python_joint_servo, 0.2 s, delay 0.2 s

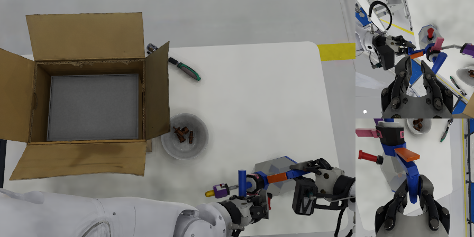R joints -68 -5 57 -112 -74 -21 -6, 357 -277 159, 43 59 -68, 88 -14 45, 17. L joints -44 -90 44 -113 88 2 -22, 289 -167 227, 18 -73 -65, 14 68 -72, 22. Camera 302 16 970, 24 -2 -97, -6 -100 0
right.servo_j([-1.192, -0.084, 0.994, -1.950, -1.299, -0.369, -0.104])
right.gripper.move(0.017)
left.servo_j([-0.768, -1.570, 0.760, -1.970, 1.528, 0.031, -0.382])
left.gripper.move(0.022)

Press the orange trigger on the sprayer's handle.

right.gripper.move(0.000)
left.servo_j([-0.726, -1.657, 0.744, -1.702, 1.515, -0.010, -0.169])
left.gripper.move(0.000)
